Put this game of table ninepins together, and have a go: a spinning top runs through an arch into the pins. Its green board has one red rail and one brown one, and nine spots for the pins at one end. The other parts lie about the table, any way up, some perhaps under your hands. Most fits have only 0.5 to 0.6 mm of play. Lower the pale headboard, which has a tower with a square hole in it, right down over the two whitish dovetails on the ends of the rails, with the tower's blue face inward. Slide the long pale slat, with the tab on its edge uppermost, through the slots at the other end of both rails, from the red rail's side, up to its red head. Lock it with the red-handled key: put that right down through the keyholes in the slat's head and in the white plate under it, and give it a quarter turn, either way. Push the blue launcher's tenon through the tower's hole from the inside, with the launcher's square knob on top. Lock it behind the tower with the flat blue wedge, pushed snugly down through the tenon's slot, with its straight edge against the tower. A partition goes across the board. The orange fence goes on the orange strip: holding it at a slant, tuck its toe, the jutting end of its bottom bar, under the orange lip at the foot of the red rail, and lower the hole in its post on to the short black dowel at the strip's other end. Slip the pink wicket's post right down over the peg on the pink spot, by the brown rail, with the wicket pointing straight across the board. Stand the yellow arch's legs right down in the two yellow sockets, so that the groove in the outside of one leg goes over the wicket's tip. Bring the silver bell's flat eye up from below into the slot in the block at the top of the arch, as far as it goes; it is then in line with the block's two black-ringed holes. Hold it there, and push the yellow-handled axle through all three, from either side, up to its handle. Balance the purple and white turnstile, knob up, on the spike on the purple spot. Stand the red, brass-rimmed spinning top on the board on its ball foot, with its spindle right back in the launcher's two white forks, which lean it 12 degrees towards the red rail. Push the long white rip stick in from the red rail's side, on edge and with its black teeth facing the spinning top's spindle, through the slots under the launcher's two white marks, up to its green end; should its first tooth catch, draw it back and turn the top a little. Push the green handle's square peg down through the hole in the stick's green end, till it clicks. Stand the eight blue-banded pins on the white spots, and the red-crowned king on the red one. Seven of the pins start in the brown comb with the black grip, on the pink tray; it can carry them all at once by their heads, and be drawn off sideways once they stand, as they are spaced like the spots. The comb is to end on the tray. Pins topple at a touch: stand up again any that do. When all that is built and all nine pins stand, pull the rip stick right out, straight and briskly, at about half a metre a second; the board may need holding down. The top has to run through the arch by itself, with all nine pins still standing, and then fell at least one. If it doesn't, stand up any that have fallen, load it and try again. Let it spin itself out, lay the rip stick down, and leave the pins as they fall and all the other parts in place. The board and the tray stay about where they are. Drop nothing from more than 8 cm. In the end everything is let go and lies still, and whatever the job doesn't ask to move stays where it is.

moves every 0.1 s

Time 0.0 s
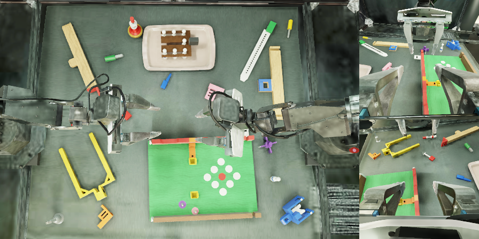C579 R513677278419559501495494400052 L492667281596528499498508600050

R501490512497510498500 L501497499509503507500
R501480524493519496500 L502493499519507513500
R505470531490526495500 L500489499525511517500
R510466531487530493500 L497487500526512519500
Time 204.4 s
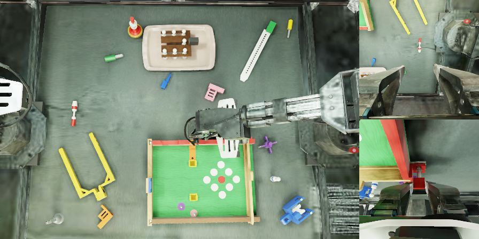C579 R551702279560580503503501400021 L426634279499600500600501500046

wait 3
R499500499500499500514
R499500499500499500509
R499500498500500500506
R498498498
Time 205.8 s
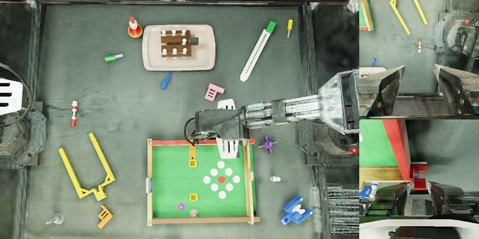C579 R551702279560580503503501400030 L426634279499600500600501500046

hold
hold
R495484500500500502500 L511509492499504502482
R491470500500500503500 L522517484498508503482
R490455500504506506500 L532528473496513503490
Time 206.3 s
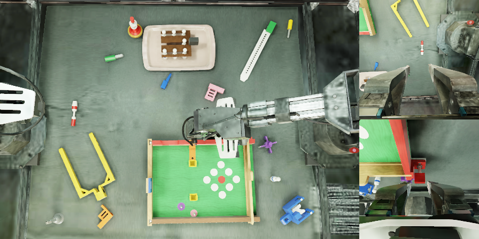C579 R549696279558581503502502400030 L431637276497600499600503494029

R491447500508512508500 L535534467495516502500
R496442501512520511500 L535538462494517502500
R501441503514525513500 L532540459494516502500
R506443503514528514500 L527542456494515502500
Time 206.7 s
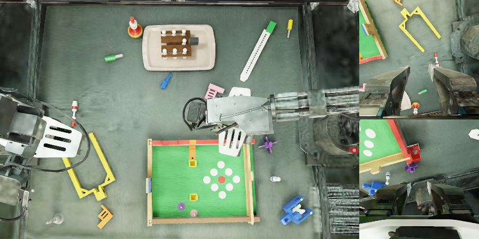C579 R548676278548588503476516404030 L444650263494600493597504474028

R509446502513529515500 L523543455494515502500
R513450502512530515500 L518543454494515502500
R516451502511531515500 L513543454495514502500
R519454502510531514500 L508544453495513502500
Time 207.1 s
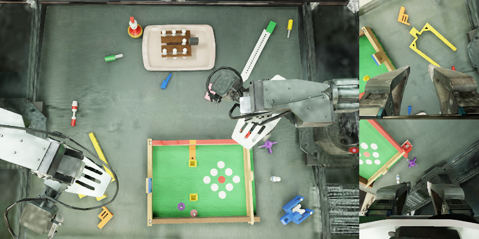C579 R554658278532595502439522424030 L452666247489599488590505457028

R521457502509531514500 L504545453495513502500
R523460502507532514500 L500546454495512502500
R524462502506532514500 L496546455495511502500
R527465502505532514500 L491546456495511502500
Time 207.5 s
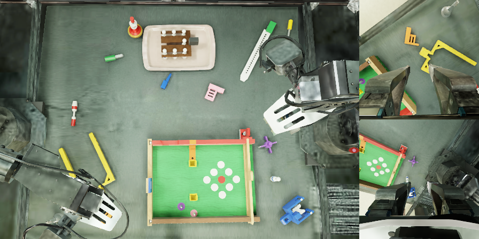C579 R563643278515599501411514457030 L453683230485598485583505444028

R528468502503532514500 L488546457496511501500
R527473502502532512500 L485546460496510501500
R525479502501531509500 L483544464497509501500
R514489502500520504500 L485536471497507500500
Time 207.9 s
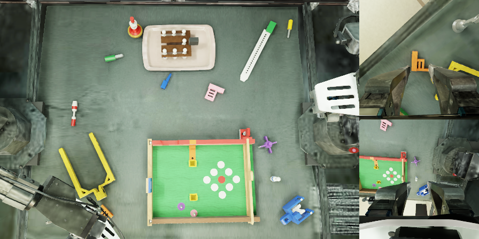C579 R573633278500600500400500493030 L449700216481597484575504434028

R503497502500508501500 L488526476496505499500
R497501502 L493513486497503499500
R496502502 L496504495
R495503502 L498499499
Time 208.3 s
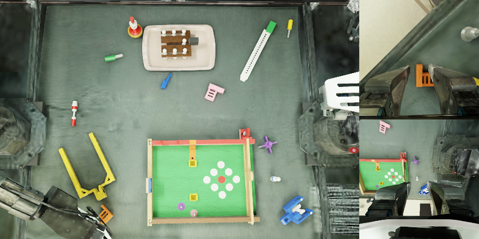C579 R575632278498600500400498497030 L447705211481596482573502432028

R495503502 L499498500
R495503502 L498497501
R497502502 L498496501
R498501501 L499496500
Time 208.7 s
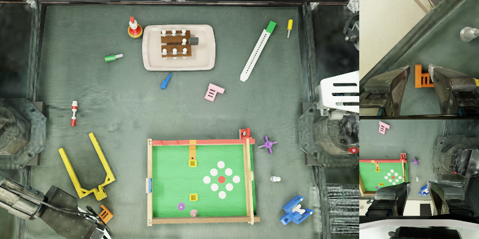C579 R574633278500600500400500498030 L446706211480596482573502432028

L500496499
L500497500
hold
hold
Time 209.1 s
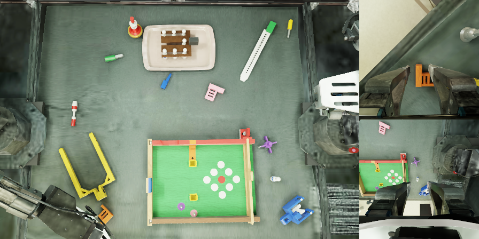C579 R573633278500600500400500498030 L446705211481596482573501432028

hold
hold
L510499505
L519499510499499499500
L516506512500498500500
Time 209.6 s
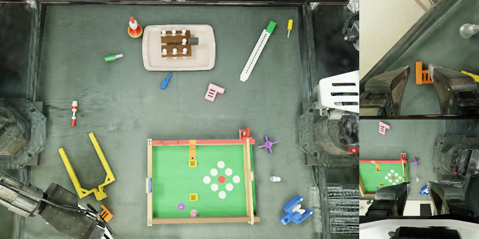C579 R573633278500600500400500498030 L448704213481596481572501431028

L510514511
L504512506
L500512502501500501500
L498513499
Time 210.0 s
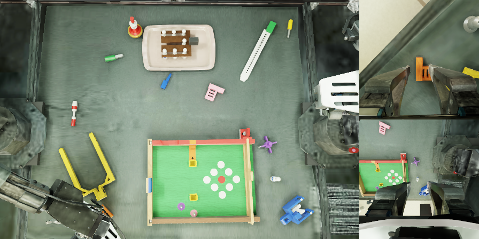C579 R573633278500600500400500498030 L450707214482596481573501431028

L498511500
L499507501
L498505500
L499504500
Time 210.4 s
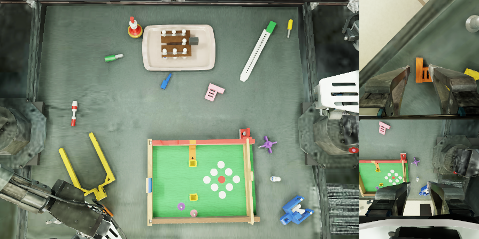C579 R573633278500600500400500498030 L449709214482596481573501432028

L498504500
L499503500
hold
hold
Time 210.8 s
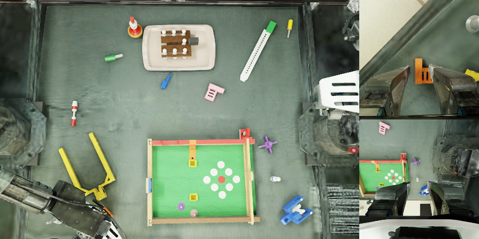C579 R573633278500600500400500498030 L449710214481596482573502432028

L499505500
L499508500
L499509499500501500500
L499509500
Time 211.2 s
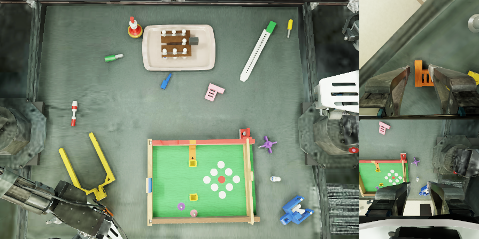C579 R573633278500600500400500498030 L449712214481596482573502431028

L499508499
L500508499
L500507499
L500504500
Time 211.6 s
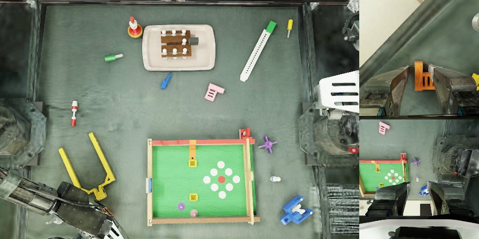C579 R573633278500600500400500498030 L449715214481596482573502431028

hold
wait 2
L499502500
L499502500
L499503500
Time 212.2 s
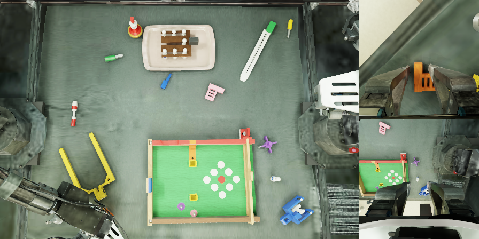C579 R573633278500600500400500498030 L449715214481596482573502431028

L500502500
L500503500
L500502500
L500500500
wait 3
L500498500
L500496501
L501496500
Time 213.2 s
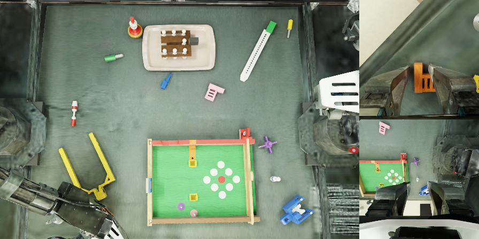C579 R573633278500600500400500498030 L448716214480596482572502431028

L501496500
L501496500
L502496499
L502496499
L502496499
L502496499
L502497499
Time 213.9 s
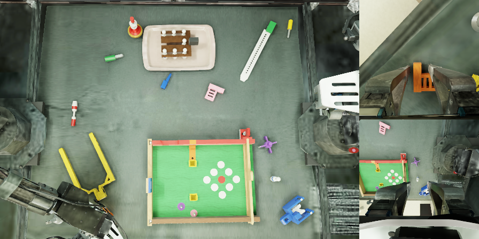C579 R573633278500600500400500498030 L448715214480596482572502431028

L501498499
hold
hold
L501500500500501499472
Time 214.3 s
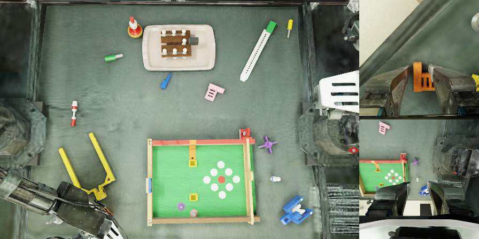C579 R573633278500600500400500498030 L448715214480596482572502431022

L501500500500501499472
L501500499500500500485
L500500499500500500489
L500500499500500500489
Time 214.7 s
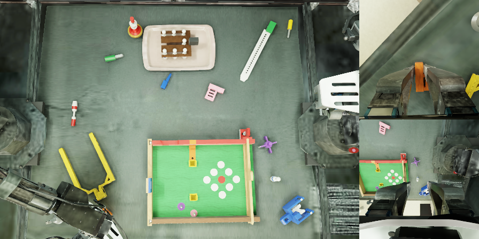C579 R573633278500600500400500498030 L448715214481597482572502431011

L500500499500500500489
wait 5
L505485500499499499490
L510469499499499498490
L520459511499492498490
L528458524499486498490
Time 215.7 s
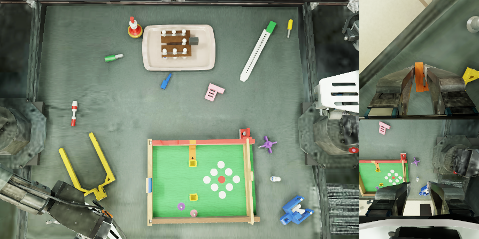C579 R573633278500600500400500498030 L452705215483597481575500434011

L531468534500482499490
L530477536500482500490
L524486531500485500490
L523489532500485499490
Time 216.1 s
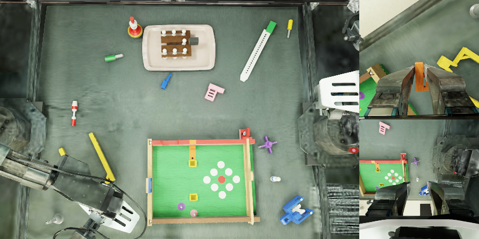C579 R573633278500600500400500498030 L461698226487597478587500451011

L523491533500483499490
L521492530500485499490
L520494533500484500490
L520495535500483499490
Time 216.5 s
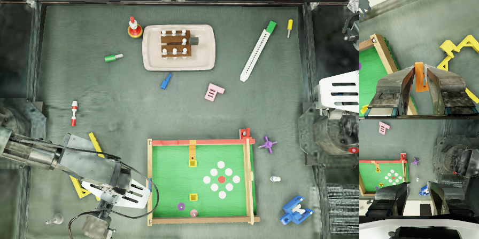C579 R573633278500600500400500498030 L467696237492597476595500468011

L518496533500485499490
L514500536500485500490
L511503539500483501490
L508504535500485502490
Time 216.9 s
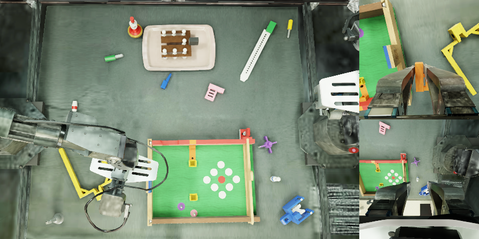C579 R573633278500600500400500498030 L473695249497597475599500486011

L506508536500484503490
L505511538500483503490
L504513535500485504490
L504513538500484503490
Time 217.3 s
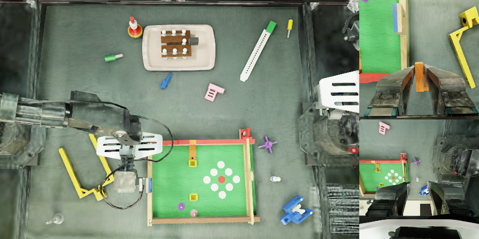C579 R573633278500600500400500498030 L476696262500597475600501505011

L504513539500483503490
L503511536500485502490
L501513537500485502490
L499515539499484502490
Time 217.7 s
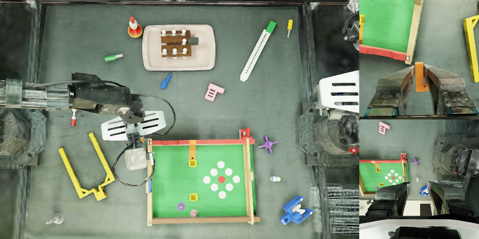C579 R573633278500600500400500498030 L478699274504597475597501522011

L499514536499484502490
L498517537499484502490
L496519533499485502490
L495519532500486501490
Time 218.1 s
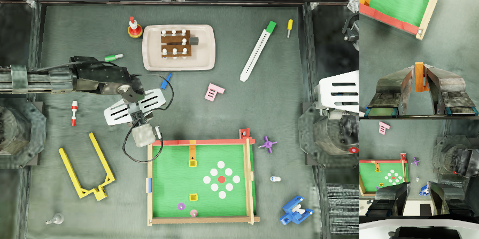C579 R573633278500600500400500498030 L479702286509597475592502540011

L495515523500490501490
L495517515499494502490
L494519510499495502490
L493520509499496502490
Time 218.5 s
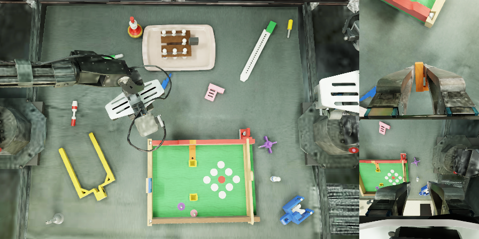C579 R573633278500600500400500498030 L479707292511596476588502547011

L494518509500496502490
L494515507500497502490
L494512505
L494512504
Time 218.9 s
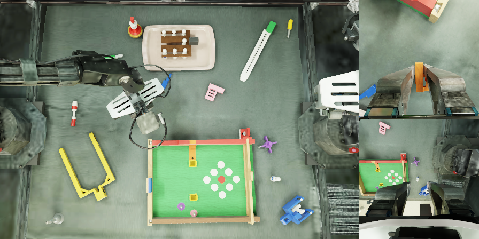C579 R573633278500600500400500498030 L479710293511597477587502549011

L495513504500499500490
L496514503
L496513503
L494510503
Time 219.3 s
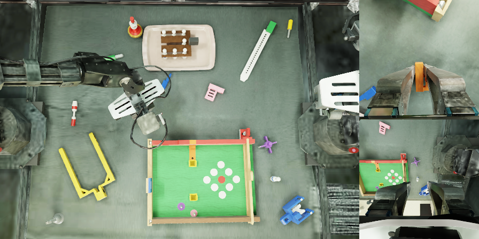C579 R573633278500600500400500498030 L479712293513596477587500549011

L494507503
L494506502
L494506502
L494506503
L494506502
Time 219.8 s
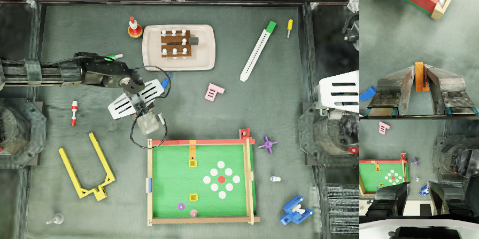C579 R573633278500600500400500498030 L479713293513597477587500549011

L495504502
L497503501
L498502501
hold
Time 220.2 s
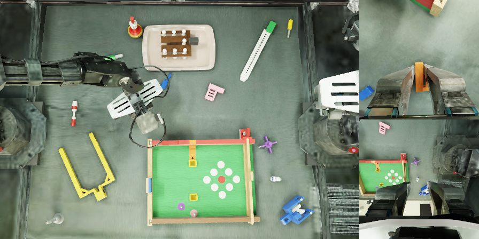C579 R573633278500600500400500498030 L478714294512597477587501550011

hold
L500501500
L500502500
L500503500
L500503500
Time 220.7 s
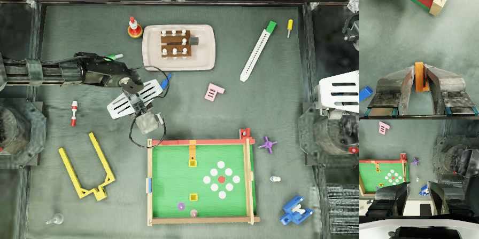C579 R573633278500600500400500498030 L478715294512597477587501550011

L500504500
L500503500
L500503500
L500500500
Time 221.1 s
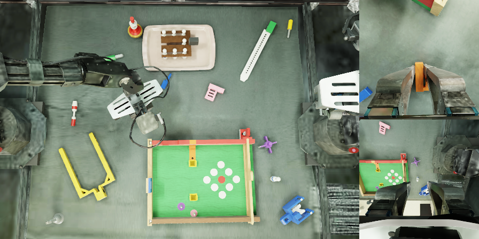C579 R573633278500600500400500498030 L478715294512596477587501550011

hold
L499500500
hold
L500500500500500500526
L500500500500500500526
L499500500500500500520
hold
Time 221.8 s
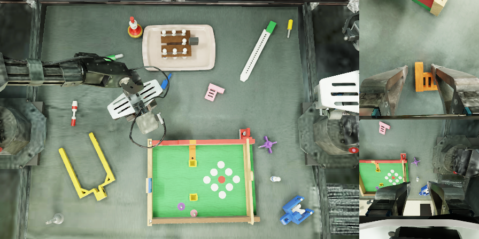C579 R573633278500600500400500498030 L478715294512596477587501550036

hold
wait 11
R486504502502489499500 L505480503501500498500
R472508504504478499500 L509461506501500496500
R459512506506469499500 L505447499501504497500
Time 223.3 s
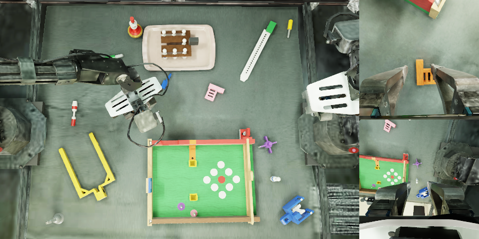C579 R568635280500600503402501481030 L478708294513596477587499548036

R455512508507465499500 L501440492502507497500
R454512509507464499500 L493439485503510499500
R454512509507463499500 L489439481503512500500
R455513508507463499500 L484441481504513500500
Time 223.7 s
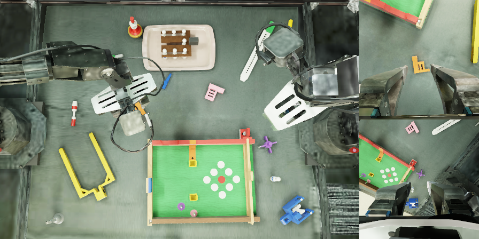C579 R552640283500599511421506439030 L474687290511597478593498538036

R456513508508462499500 L480442482504513500500
R456514507508462498500 L476444483505513500500
R457514507508463498500 L474445484506512501500
R458515506508463497500 L471447486506512501500
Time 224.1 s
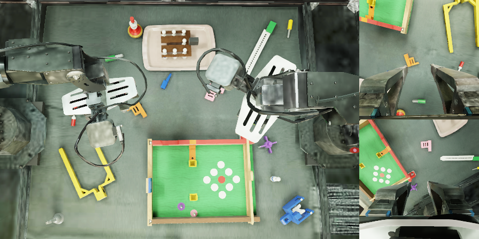C579 R538647285497598519459516410030 L464668284507598483597497523036

R459516507508463497500 L468449488506511501500
R459517505508463496500 L465451489506510501500
R459516505508463496500 L462453490507510501500
R460518504509463495500 L460455492507509501500
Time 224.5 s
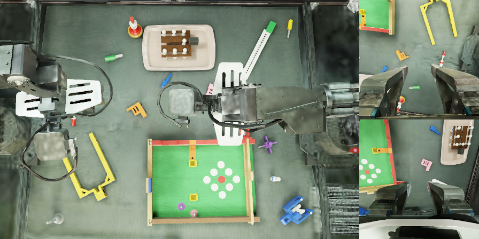C579 R524656288495596526507526404030 L450651280505599489599497511036

R461518504509464495500 L458456494507508501500
R461519503508464495500 L457460496506507501500
R462519502508464494500 L456463498506507501500
R463519502509464494500 L461473500505505503500
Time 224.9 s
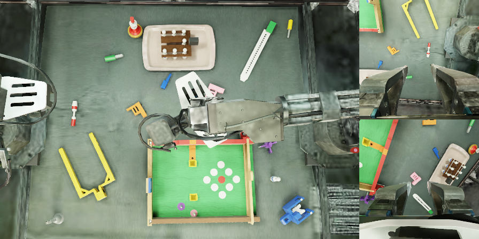C579 R511665290491594532552532421030 L433637279503600496600497503036

R464520501509464493500 L466482502505503505500
R464520500509464493500 L482491502503502504500
R465521500509464492500 L495496500502501503500
R466522499509464492500 L503498500
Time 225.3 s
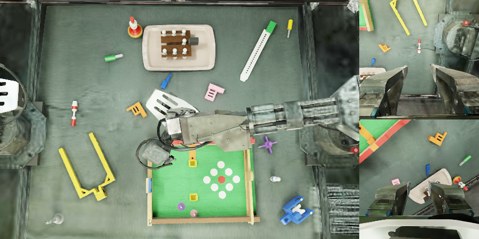C579 R499676291488592537585529457030 L425634279500600499600500501036

R467522498509464492500 L504499499
R468523498509465492500 L505499499
R469524498509465491500 L506499499
R470526497509465491500 L505501499
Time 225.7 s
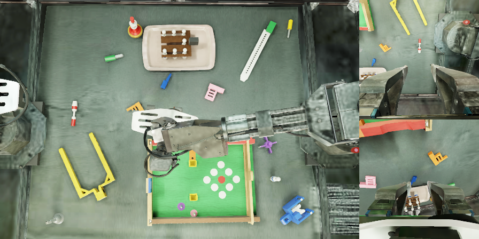C579 R489689292483590541598517502030 L426634279500600500600500500036

R470526497509465491500 L503501499
R471528496510466491500
R472531497510466490500
R478526501507476494500
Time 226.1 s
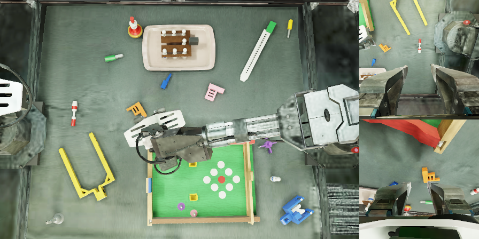C579 R481703292479588543590500543030 L427634279499600500600501500036

R483519507504486499500
R489505507501494502500
R494495505500498503500
R496490503
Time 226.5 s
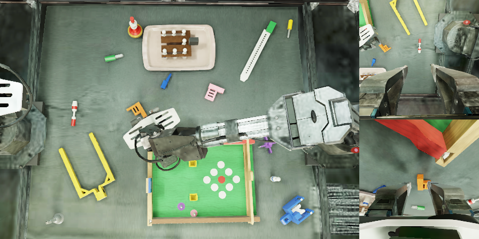C579 R478709293477587543586498551030 L427634279499600500600501500036

R498490501
R498490501
R498490501
R499490500
R499491500
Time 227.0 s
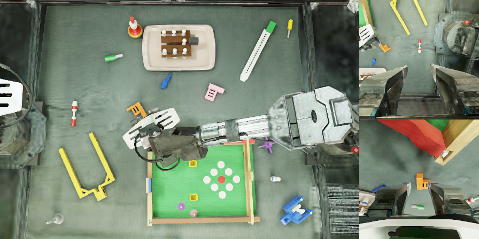C579 R477708293476587543586499551030 L427634279499600500600501500036

R499492500
R500495500
R501498500
hold
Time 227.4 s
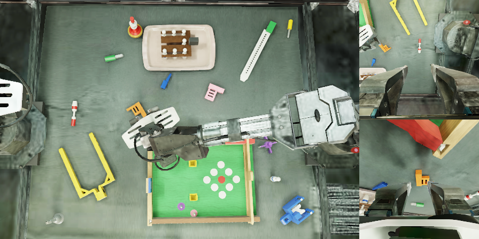C579 R477706293475587543586500551030 L427634279499600500600501500036

hold
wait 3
R500504501500499500500
R499508502500497500500
R499507502
